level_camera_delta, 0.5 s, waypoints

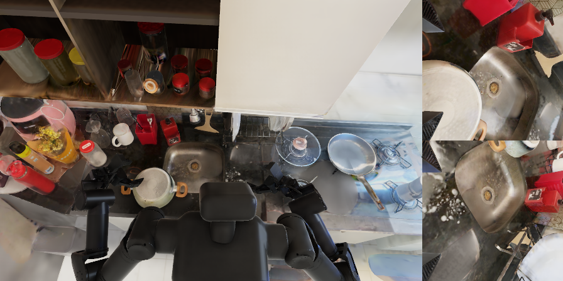R 224 1112 440, -54 67 51, 66 -5 75, 103. L -336 1122 462, 49 74 46, 61 8 -78, 103. Camera 1271, 2 87 49, 100 -2 0

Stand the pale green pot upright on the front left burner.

R308530485494459493500 L453530478489541517500
